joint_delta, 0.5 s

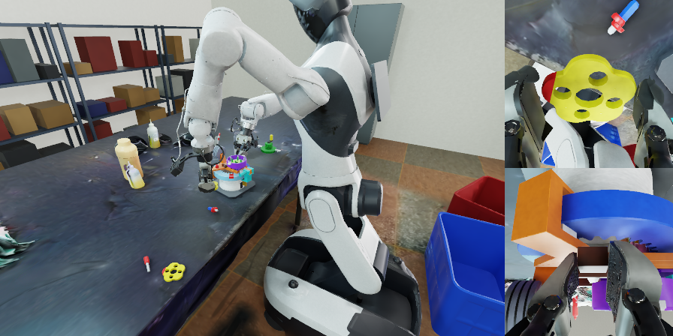R joints -16 -62 2 -92 155 20 -53, 389 40 127, 2 49 -87, -100 5 0, 21. L joints -59 -47 93 -116 -89 27 -15, 310 366 162, 1 -1 -100, 64 -77 2, 68. Camera -279 985 684, 46 -75 -47, -85 -53 0

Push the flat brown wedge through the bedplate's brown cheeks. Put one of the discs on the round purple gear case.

R504503502494506500495513 L525488394466188575699459
